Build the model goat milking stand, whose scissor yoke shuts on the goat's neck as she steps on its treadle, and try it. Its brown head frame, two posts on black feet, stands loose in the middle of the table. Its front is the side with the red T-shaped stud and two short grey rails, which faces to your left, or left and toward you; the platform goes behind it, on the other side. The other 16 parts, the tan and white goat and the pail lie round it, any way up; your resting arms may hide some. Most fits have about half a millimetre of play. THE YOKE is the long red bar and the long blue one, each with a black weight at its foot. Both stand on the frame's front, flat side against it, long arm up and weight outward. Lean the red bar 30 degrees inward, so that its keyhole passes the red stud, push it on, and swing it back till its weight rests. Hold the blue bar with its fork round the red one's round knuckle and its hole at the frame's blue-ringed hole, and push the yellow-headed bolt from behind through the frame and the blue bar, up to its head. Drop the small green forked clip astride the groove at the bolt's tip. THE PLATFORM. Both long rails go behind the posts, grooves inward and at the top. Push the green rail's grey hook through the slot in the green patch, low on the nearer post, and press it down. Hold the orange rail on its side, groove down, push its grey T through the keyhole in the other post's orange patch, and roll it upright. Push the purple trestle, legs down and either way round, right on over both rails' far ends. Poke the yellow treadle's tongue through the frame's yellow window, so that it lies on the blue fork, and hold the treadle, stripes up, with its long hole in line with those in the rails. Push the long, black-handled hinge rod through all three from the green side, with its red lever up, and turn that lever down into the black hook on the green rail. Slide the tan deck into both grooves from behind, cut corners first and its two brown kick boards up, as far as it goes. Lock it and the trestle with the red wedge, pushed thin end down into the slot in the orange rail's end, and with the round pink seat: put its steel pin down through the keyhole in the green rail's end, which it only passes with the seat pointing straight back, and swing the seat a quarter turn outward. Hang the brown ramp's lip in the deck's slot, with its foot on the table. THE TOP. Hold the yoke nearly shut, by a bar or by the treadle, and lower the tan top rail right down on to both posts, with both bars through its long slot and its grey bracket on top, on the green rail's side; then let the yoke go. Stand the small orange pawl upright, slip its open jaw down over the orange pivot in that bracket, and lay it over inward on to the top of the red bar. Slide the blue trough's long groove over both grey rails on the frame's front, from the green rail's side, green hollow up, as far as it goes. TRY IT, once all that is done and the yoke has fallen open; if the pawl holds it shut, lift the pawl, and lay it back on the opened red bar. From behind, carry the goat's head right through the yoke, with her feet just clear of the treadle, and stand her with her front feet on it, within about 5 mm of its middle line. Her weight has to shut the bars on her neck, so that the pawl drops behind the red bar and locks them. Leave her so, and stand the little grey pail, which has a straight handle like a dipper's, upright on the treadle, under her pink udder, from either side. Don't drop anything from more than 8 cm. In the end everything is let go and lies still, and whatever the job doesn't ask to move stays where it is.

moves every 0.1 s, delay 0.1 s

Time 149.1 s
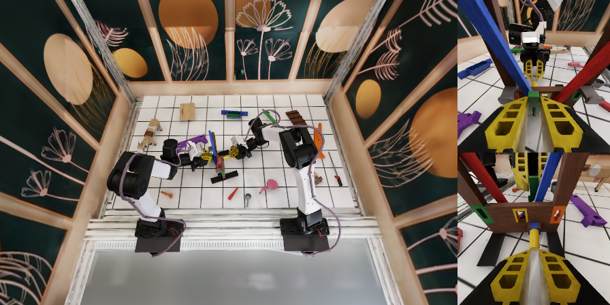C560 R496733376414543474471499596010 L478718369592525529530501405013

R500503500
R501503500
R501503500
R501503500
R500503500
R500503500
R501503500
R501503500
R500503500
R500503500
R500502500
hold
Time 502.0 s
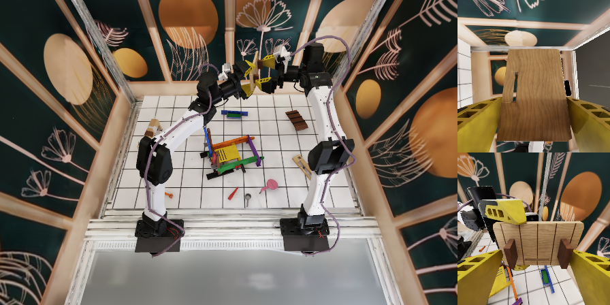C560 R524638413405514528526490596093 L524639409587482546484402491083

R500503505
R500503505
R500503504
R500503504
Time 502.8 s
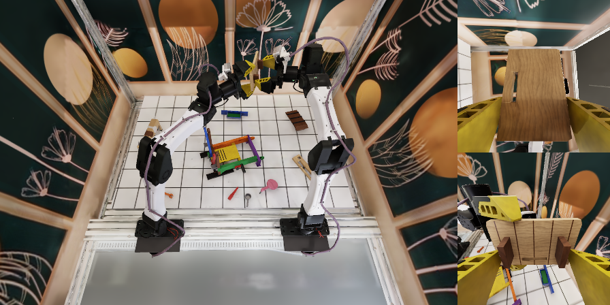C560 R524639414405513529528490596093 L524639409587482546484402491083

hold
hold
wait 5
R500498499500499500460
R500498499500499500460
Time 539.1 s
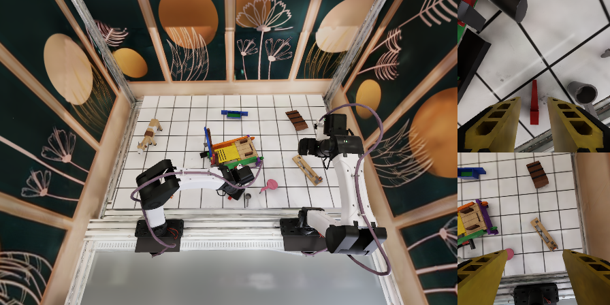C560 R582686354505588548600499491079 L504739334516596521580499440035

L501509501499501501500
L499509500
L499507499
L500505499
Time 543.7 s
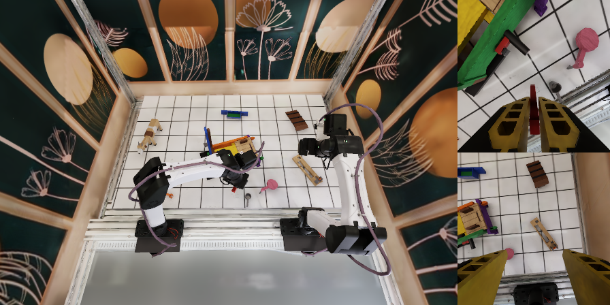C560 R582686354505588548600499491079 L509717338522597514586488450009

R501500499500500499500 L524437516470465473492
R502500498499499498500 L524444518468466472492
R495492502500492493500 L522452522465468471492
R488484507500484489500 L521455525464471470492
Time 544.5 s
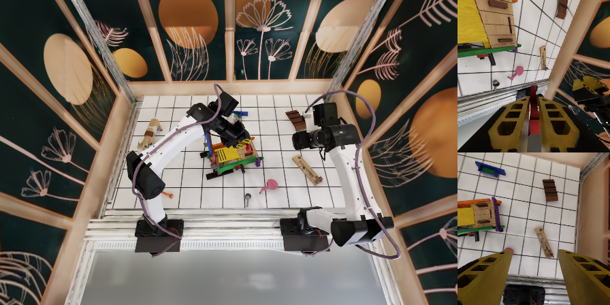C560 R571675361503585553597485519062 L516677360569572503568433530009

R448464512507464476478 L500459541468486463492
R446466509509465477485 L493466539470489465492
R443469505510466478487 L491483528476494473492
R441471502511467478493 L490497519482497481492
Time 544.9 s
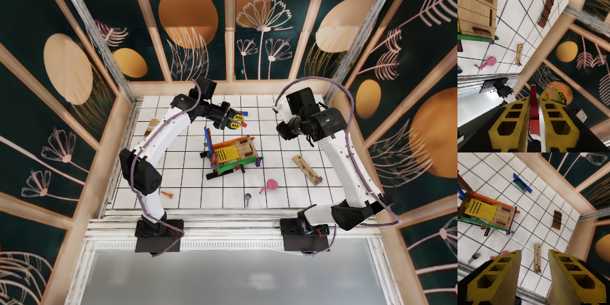C560 R550660367494579561577464553035 L511666374587549505536430562009

R437473499513467480500 L498500507490501488492
R434475497515468482500 L503500501495503493492
R436483497515472485500 L506497498498504494492
R436487499515475488500 L506498498499504495492
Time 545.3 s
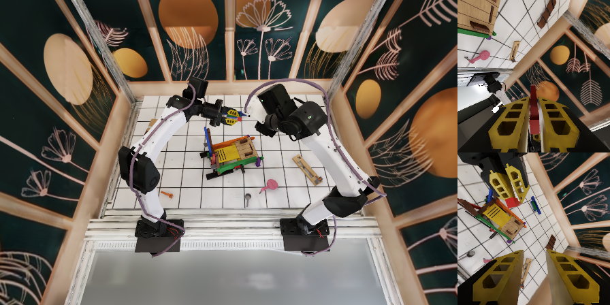C560 R526651367482572566546447571030 L508667378590543505527435571009

R454499505510484492500 L506498498499503495492
R469507511507491496500 L506498498499503495492
R485505512505497499500 L506498498499503495492
R491502510504499500500 L506498498499503495492
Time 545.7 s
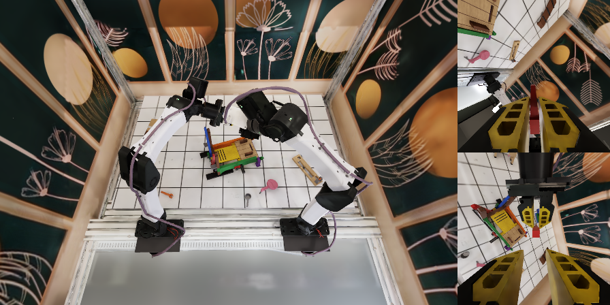C560 R513651366476571566527439575030 L508667378591542504527435571009

R494501509504500500500 L505499498499503496492
R494501508504500500500 L504499498499503497492
R494501508503500501500 L503500499
R495501508503500501500 L502501500
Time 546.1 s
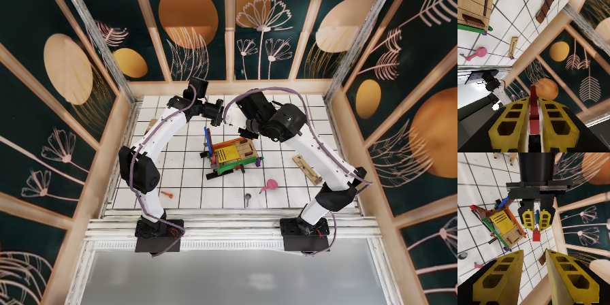C560 R512651367475570567526438574030 L509666378592539502526434570009

R496501507 L501503501
R497501504 L500504501
R498500502 L500504502
L500504502
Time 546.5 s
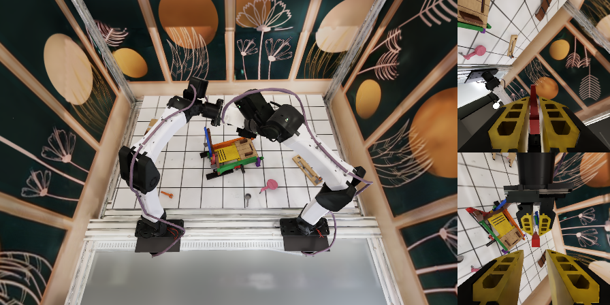C560 R511652368474569568526437573030 L510666377593538501526434570009

L500504502
L500504501
L501504501
L500503501
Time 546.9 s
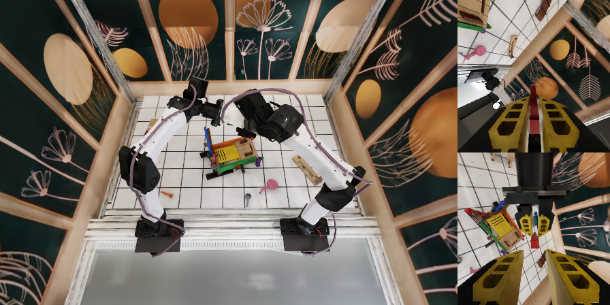C560 R510652368474568569527437573030 L510666377593538501526434570009

L500502501
hold
hold
hold
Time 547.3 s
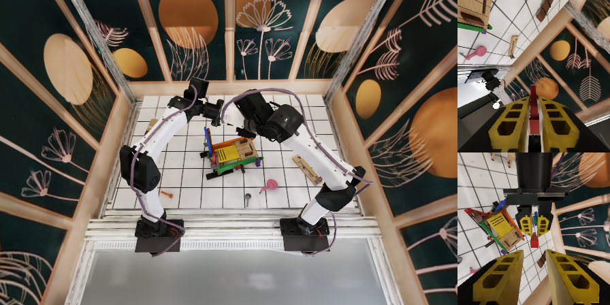C560 R510652368474568569527437573030 L510667378592538501526434571009

hold
R499502503501499501500
R498504506502499503500
R498505508502499503500
R499500509502499504500
R499495509503499506500
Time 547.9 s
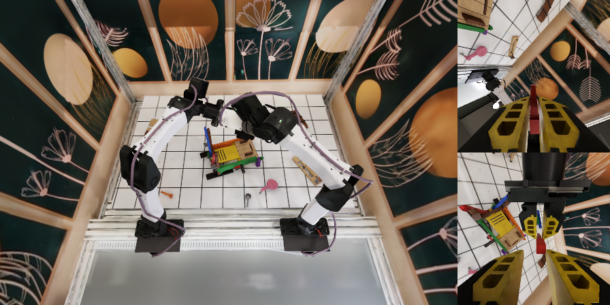C560 R510657370476570568525437574030 L510667378592539501526435571009

R498497510502500505500 L500497499
R498498510501500505500 L500496498
R497497507501499504500 L500496499
R496500506500499504500 L500497499
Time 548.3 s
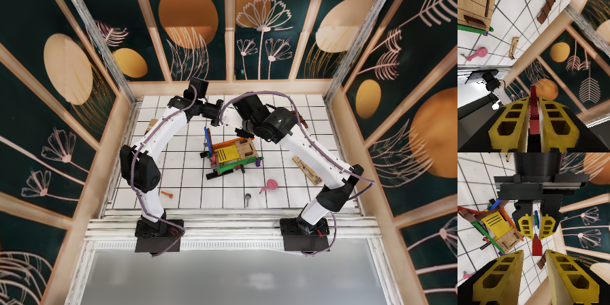C560 R510658373476568569526436572030 L509667378592539502526435571009

R496503506500499503500 L500497499
R496503505 L500498499
R496503505499499502500
R496500503499498503500
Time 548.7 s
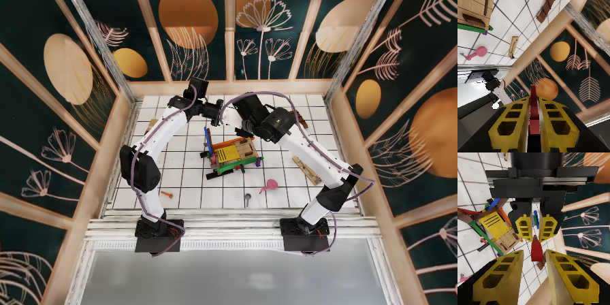C560 R510659374476568570527436572030 L509667378592539501526435571009

R497499503499498503500
R496499502499498503500
R496499501499498502500
R496499501499498502500
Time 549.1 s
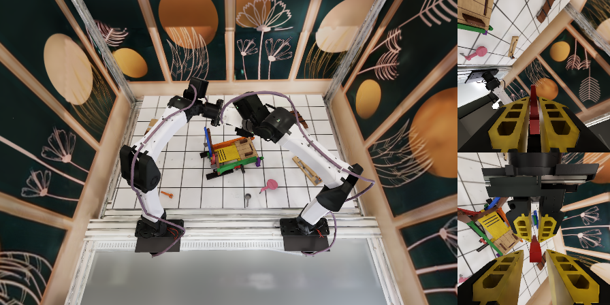C560 R510659375476568570527435572030 L509667378592539501526435571009

R496499501499499503500
R496499501
R497499501
R498499501
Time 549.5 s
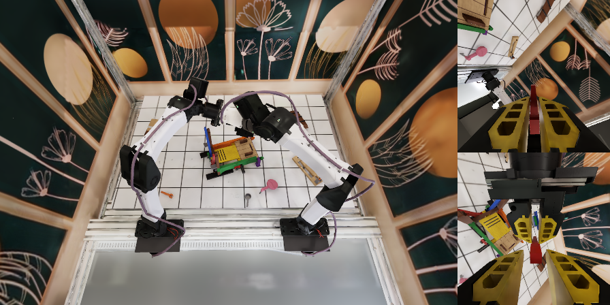C560 R510659375475568569527436572030 L509667378592539501526435571009

hold
hold
hold
hold
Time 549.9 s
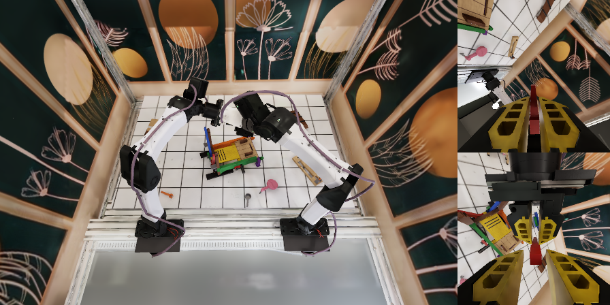C560 R509659375474568569527437573030 L509667378592539501526435571009

R498500500499500500500
R497500500498499501500
R498500501
R500500501
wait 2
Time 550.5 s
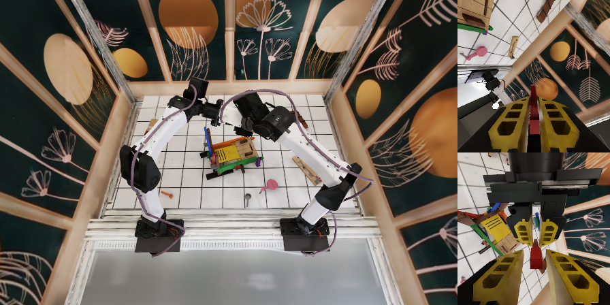C560 R509660375473569568527438574030 L509667378592539501526435571009

R499498499
R500498499
R500498499
hold
hold
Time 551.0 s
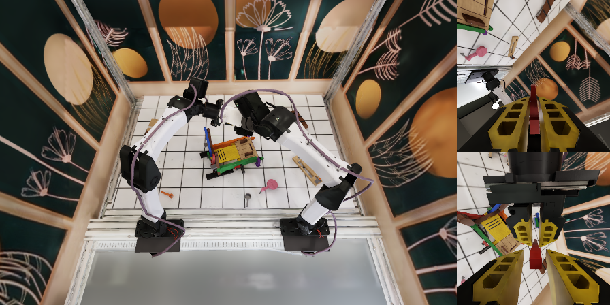C560 R509660375473568568527438574030 L509667378592539501526435571009

hold
hold
hold
hold
R500501499500500499470
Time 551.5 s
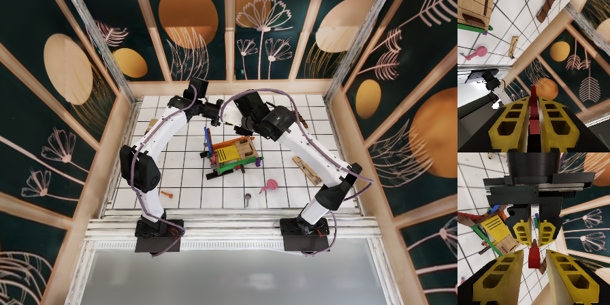C560 R508659375472568568527438573030 L509667378592539501526435571009

R500501499500500499470
R500501499500500499487
R501501499500501499488
R501501500500501499488
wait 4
L500500498500500500514
L499501497500501500512
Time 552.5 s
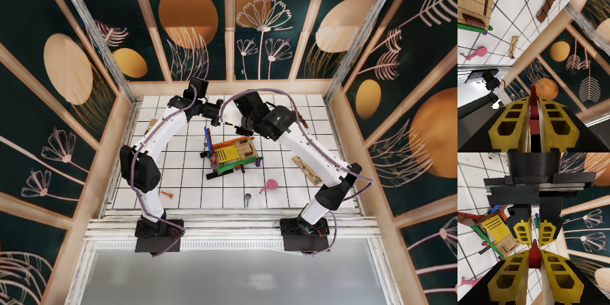C560 R508659375472568568527438574013 L509667378592539501526435571010

L491500494499502501509
L484500491498503501500
L474493495498501501500
L464484503500498500500
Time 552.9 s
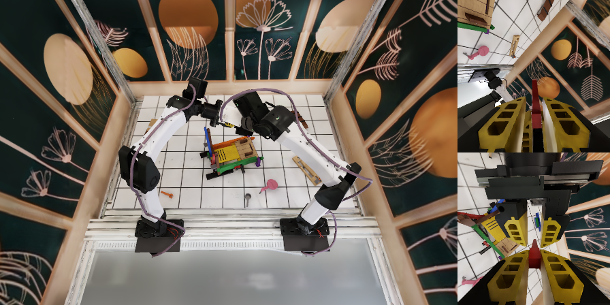C560 R508660375473569567527439574013 L507666377592539500528434570021

L472486503
L484493498
L496503494496501500500
L500506494495502500500
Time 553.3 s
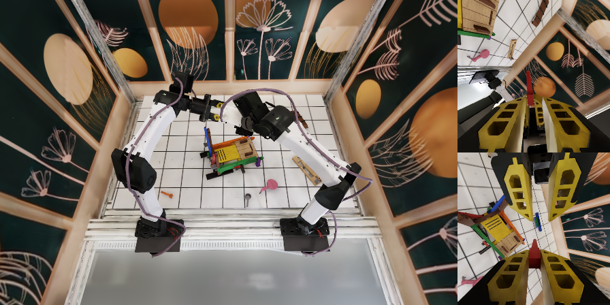C560 R509660376473569568528438574013 L499661380592538505525432569021

L501506496496501500500
L500506497496501501500
L500506498496500501500
L500506498497500501500
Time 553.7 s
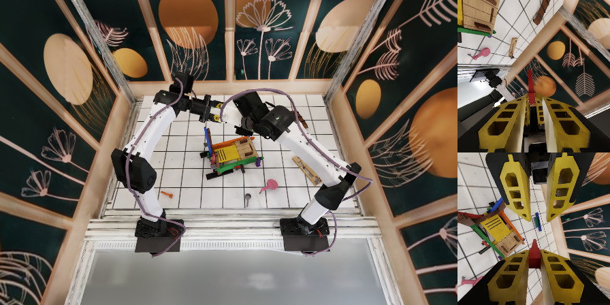C560 R509660376473569568528438574013 L499661379593538503525433569021

L501504500
L501504500
L501504500
L501504500
L501504500
L501504500
L501503500
L501503501
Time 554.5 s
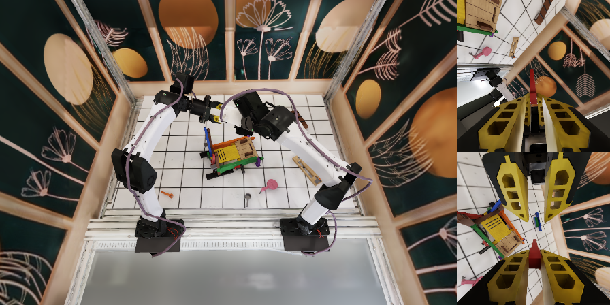C560 R509660376473569568528438574013 L499662378592538503526433570021

L500502501
hold
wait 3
R502512505491508505490 L482505500505500506500
R503525511483517510490 L464509500510500511500
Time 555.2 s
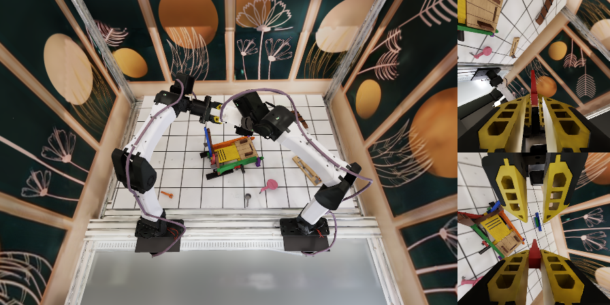C560 R509660376473569568528438574014 L499662378592538502526434570021

R506543524474527514490 L440514501522498522500
R508560535468533515490 L420514505534495530500
R511569538466537516490 L413514498541497537500
R513570535466539516490 L414513489543501541500
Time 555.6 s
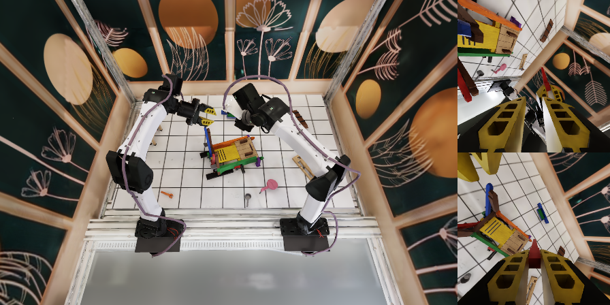C560 R513670384483578559554457572014 L482668380584553513536429560021

R515568532469540517490 L417519483539505545500
R517567531471542518490 L418526482534507548500
R519568527474538515490 L417530480528508551500
R518568525477534513490 L415529476524509553500
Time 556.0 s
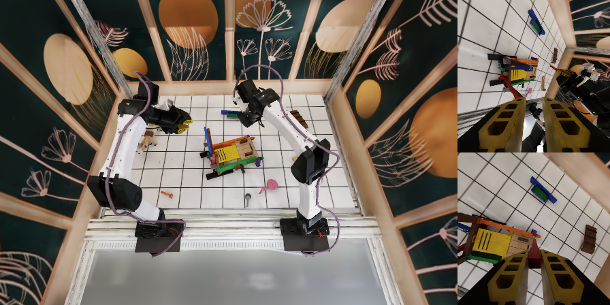C560 R521691396492590542585484551013 L457672375560572535564430532021

R513558514483522508490 L415526471520510555500
R507547507488513505490 L414524467516511557500
R501531500492505503490 L422522465510511554500
R498524498494501502490 L427520466506510550500
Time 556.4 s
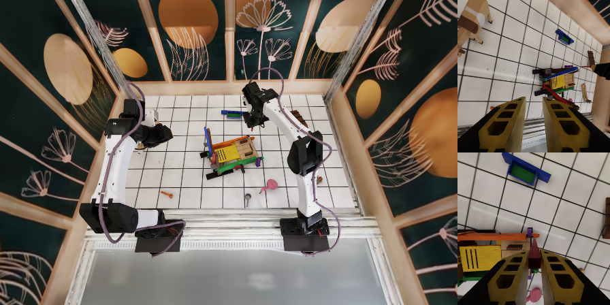C560 R527705401496595530595495531013 L434681365527584547592463515021

R497521498495501502490 L446514473503507537500
R498521498495501502490 L461509480502503525500
R498519499495500502490 L476502491502501515500
R497517499495500502490 L483499497502500510500
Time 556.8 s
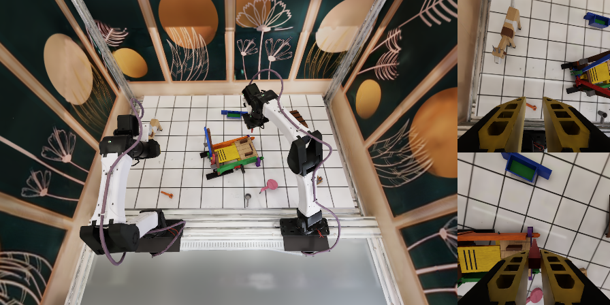C560 R527707400496596529595495530013 L421686356505588548599491507021

R497516500495500502490 L487496501502500508500
R497516500496500502490 L488496502502499507500
R498515500496500502490 L489496502502499507500
R499511500497501501490 L489496502502499506500
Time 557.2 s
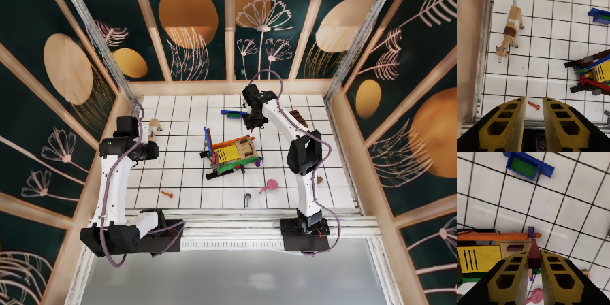C560 R526709400495596527595497531014 L420687355502588547600494506021

R500507500 L491496502502499505500
R500503500 L494496502502499503500
L497496502502500502500
L498496502
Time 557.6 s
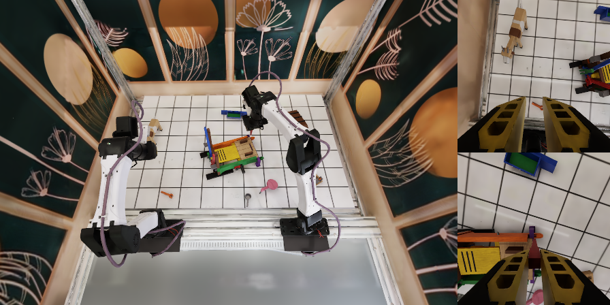C560 R526711400494597525595498530013 L418687355499588547600498507021

L499497502
L500498502
L501498501
L501498501
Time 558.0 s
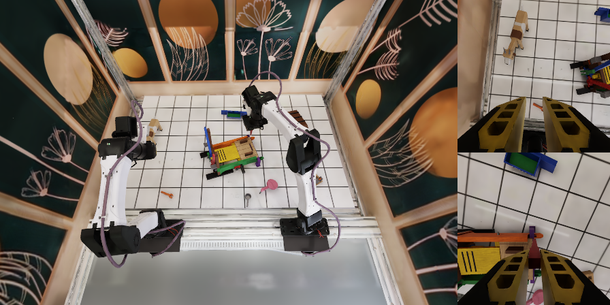C560 R526711400494597525595498530014 L417686356498587548600499507021

hold
hold
hold
hold
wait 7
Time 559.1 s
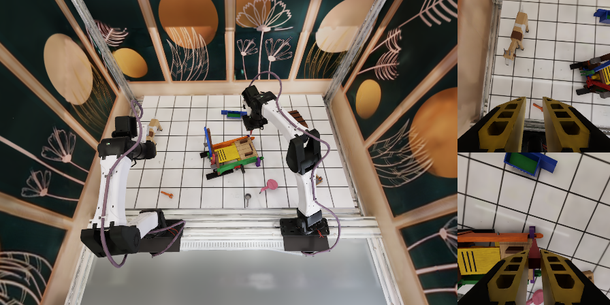C560 R526711400494597525595498530014 L417686356497587549600499507021

hold
R499505502
R498510504501499501490
R499514503
R499519502499499500490
R500516500
R499512501
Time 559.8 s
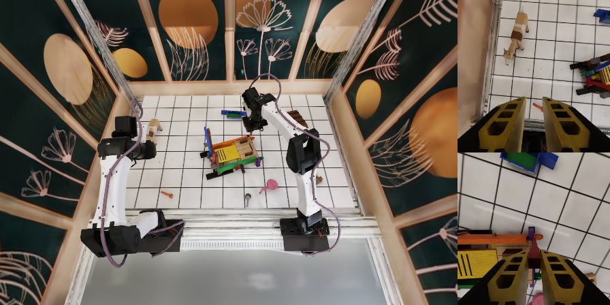C560 R526714400494597525595498530014 L417686356497587549600499507021

R499511499499499500490
R500509499
R499507500
R499507499
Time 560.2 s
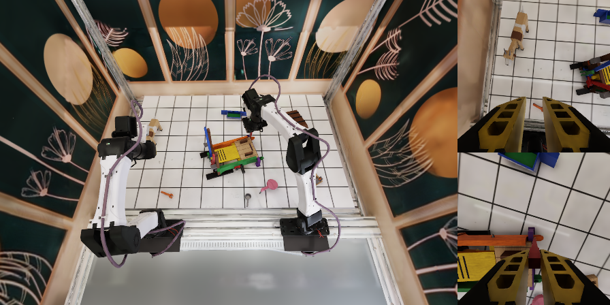C560 R526716400494597525596498530014 L417686356497587549600499507021

R499507499
R499507498
R499506499
R499505499
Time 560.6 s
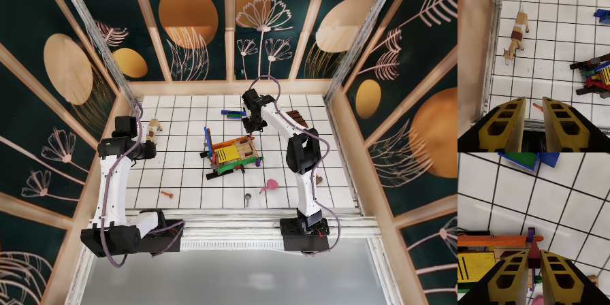C560 R526716400494597525596498530014 L417686356497587549600499507021

R499504499
R499503499
R499502499
hold
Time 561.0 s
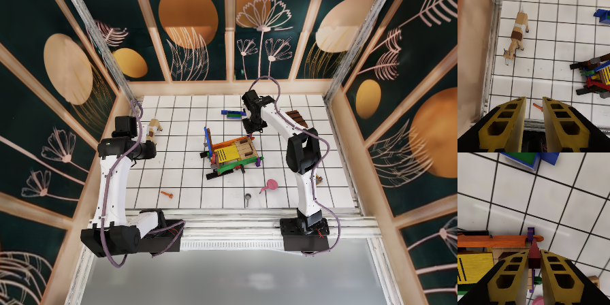C560 R527717400495597524596498530014 L417686356497587549600499507021

hold
hold
hold
R498501499
R498501499
R498501499
R498501499
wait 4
R499501498498500500490
R499502497497500499490
R499501498
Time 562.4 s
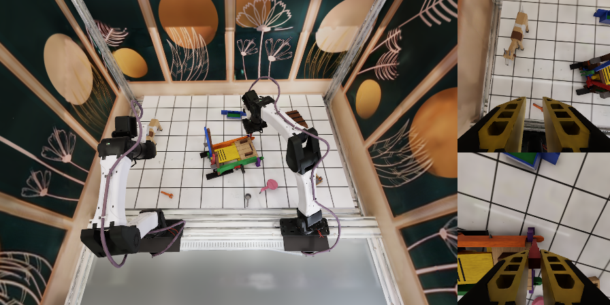C560 R526718400494597524595498530014 L417686356497587549600499507021

R500497500
R501493500
R501490500
R501490500
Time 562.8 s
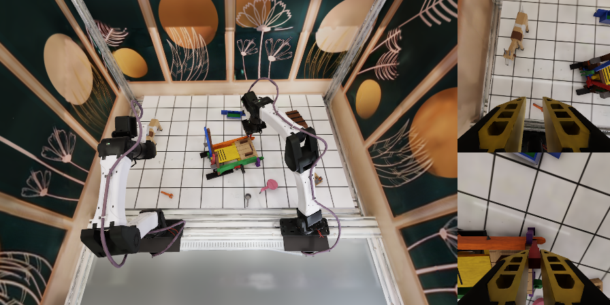C560 R526720400495597522595498530014 L417686356497587549600499507021

R502490500
R502490500
R502492499
R502495499
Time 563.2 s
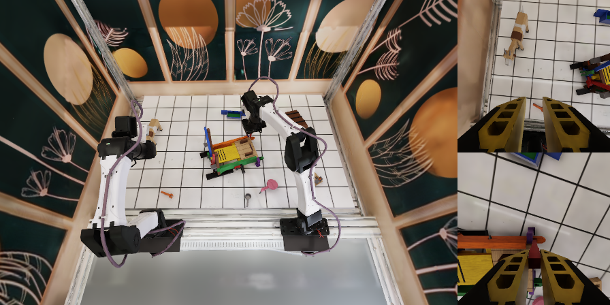C560 R526719400494597522595499530014 L417686356497587549600499507021

R502497499
R501497500
R501497501
R502497501
R502498501
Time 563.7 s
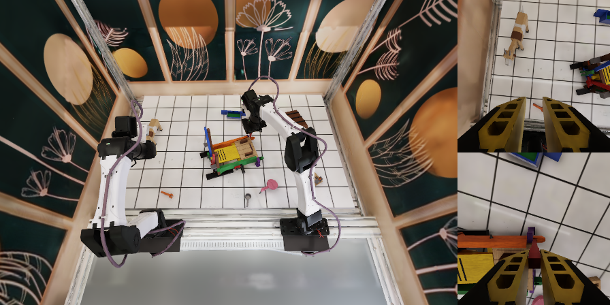C560 R526718400494597522595499530014 L417686356497587549600499507021

R502499501
hold
R501499500502500500490
R501498500
R502498499
R503498498
R502498498
R501498497
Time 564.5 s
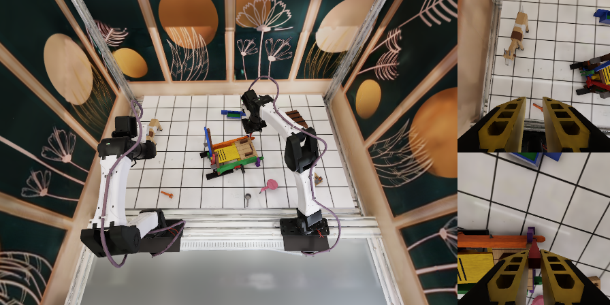C560 R526718400495598521595499530014 L417686356497587549600499507021

R501497498
R501495498
R502495498
R501495498
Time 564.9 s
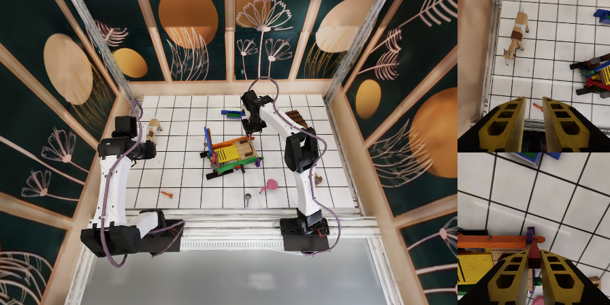C560 R526719400495598521595498530014 L417686356497587549600499507021

R501495498
R501495499
R500496500
R500497499
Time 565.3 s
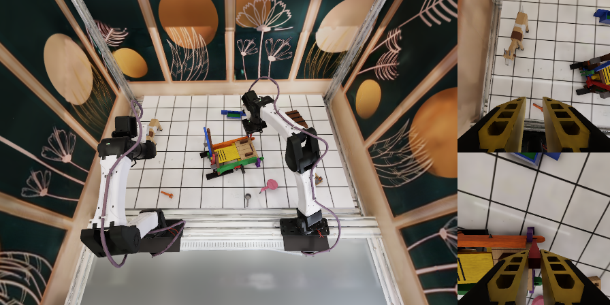C560 R526719400494597522595499530014 L417686356497587549600499507021

hold
hold
hold
hold
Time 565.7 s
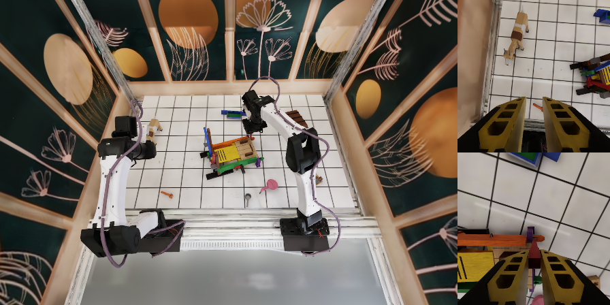C560 R526718399494597523595499530014 L417686356497587549600499507021

R500503502501500499490
R499505504502501500490
R500508503501501499490
R501510503
R501510503
R500509503
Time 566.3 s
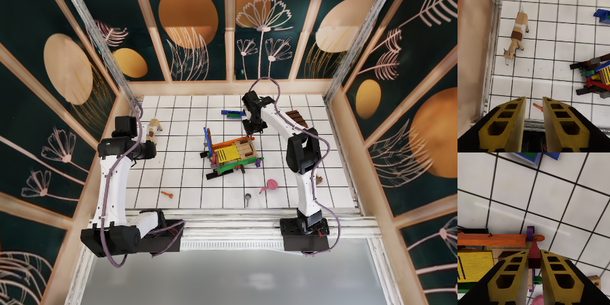C560 R527718399494597523595499530014 L417686356497587549600499507021

R500510503
R500509503
R500510503
R500509503
R500509503
R500509503
R500509503
R500509503
R500509503
R500509503
R500509503
R501505501498501498490
R502501500497501498490
R501501501498501498490
R500501502
